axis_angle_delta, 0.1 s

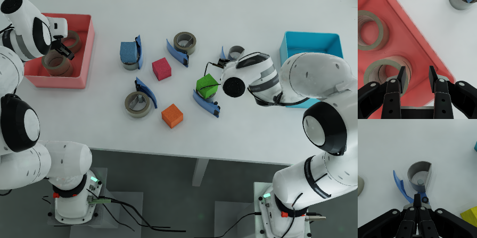R 508 -178 93, 74 -9 -67, -23 -97 -12, 0. L 444 479 154, 20 -14 -97, -57 -82 0, 40. Camera -246 -4 1195, 40 2 -92, 8 -100 1

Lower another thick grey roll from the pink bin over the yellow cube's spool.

right position: 0.0 0.0 0.0; rotation: 0.56 0.61 0.56 0.1; gripper: 0.0
left position: -1.6 2.8 0.1; rotation: 0.23 0.23 -0.95 2.2; gripper: 4.0
